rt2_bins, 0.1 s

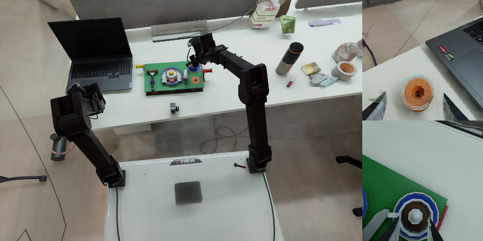R 563 -107 100, 61 27 -74, 43 -90 2, 31. L 392 499 53, 45 74 -50, 86 -52 0, 65. Camera -198 31 886, 46 -3 -89, -10 -100 -2

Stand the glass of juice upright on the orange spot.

0 122 123 131 119 132 139 166 129 130 125 128 128 127 65
